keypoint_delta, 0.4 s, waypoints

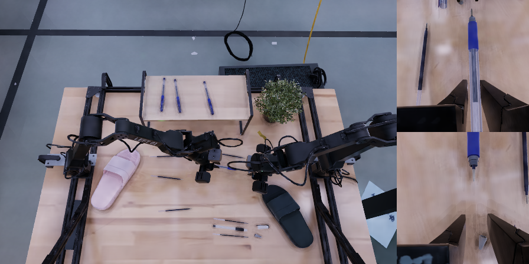R 206 1015 289, -41 91 8, 18 -1 98, 18. L 79 1002 309, 62 77 -11, -18 1 -98, 9. Camera 1051, 1 91 41, 100 -1 0

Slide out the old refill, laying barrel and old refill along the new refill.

R485494498498500495499500504 L500500500502500509498500491
